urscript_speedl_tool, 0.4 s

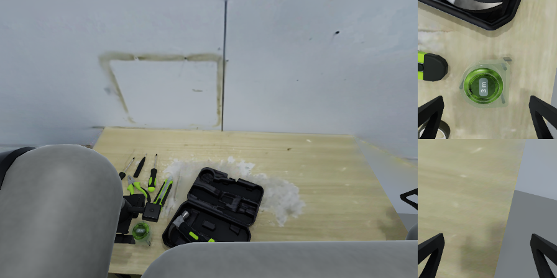R 594 551 296, -10 82 57, 98 -1 17, 89. L -230 623 241, 17 98 -2, -8 -1 -100, 88. Base. Camera 699, -1 72 69, 100 2 0

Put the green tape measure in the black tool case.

speedl(in_tool([0.000, 0.000, 0.000, 0.00, 0.00, 0.00]), a=5) # right
rq_move(3) # right
speedl(in_tool([-0.024, -0.017, 0.018, 0.03, -0.04, 0.00]), a=5) # left
rq_move(2) # left
set_base([0.000, 0.000, 0.000])
